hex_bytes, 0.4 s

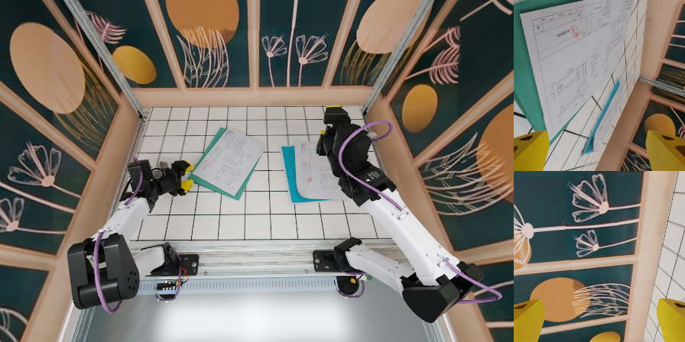R 207 493 448, -1 20 98, 2 98 -20, 73. L -250 724 402, 60 48 64, 19 -86 47, 65. Camera 845, 0 87 50, 100 0 0

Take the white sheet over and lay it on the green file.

8008008008008008003338007FA8047FF80C7F24B7
